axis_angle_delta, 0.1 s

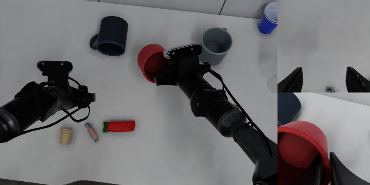R 463 -55 115, 69 36 -63, 42 -91 -6, 9. L 338 192 103, 37 -9 -92, 8 -99 12, 52. Camera 105 -9 874, 32 4 -95, 13 -99 0

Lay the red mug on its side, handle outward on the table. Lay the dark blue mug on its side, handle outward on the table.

right position: 2.3 0.8 -0.2; rotation: 0.21 -0.82 -0.54 9.0; gripper: 0.0
left position: -3.5 0.9 -1.1; rotation: 0.56 0.80 -0.23 4.4; gripper: 5.2
